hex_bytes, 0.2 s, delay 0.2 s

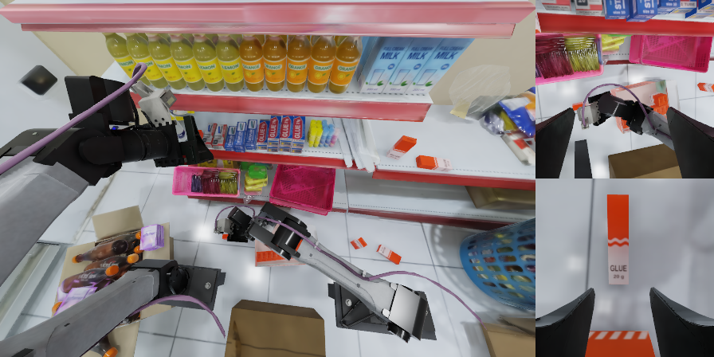R -182 890 154, -62 79 -2, -1 1 100, 52. L -206 373 263, 31 71 63, 95 -29 -14, 87. Camera 976, -4 89 46, 100 4 0

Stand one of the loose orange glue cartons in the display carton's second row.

80A7FB86D7E07F780065A800800800800800800000
